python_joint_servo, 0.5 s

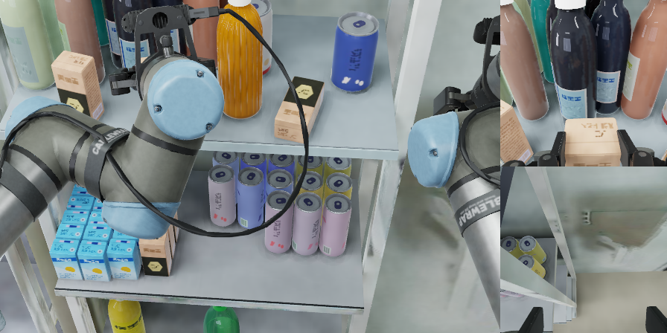R joints -73 -54 -111 -78 82 16, 375 -342 442, 50 -1 -87, -2 -100 0, 88. L joints -118 -57 -114 -52 129 -29, 348 132 537, 82 28 -50, 32 -95 -1, 48. Camera -419 -55 1145, 69 5 -72, 7 -100 0
right.servo_j([-1.275, -0.943, -1.932, -1.358, 1.439, 0.281])
right.gripper.move(0.088)
left.servo_j([-2.061, -0.991, -1.989, -0.900, 2.254, -0.509])
left.gripper.move(0.048)

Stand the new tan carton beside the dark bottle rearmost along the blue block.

left.servo_j([-2.103, -0.978, -1.954, -0.968, 2.285, -0.546])
left.gripper.move(0.030)
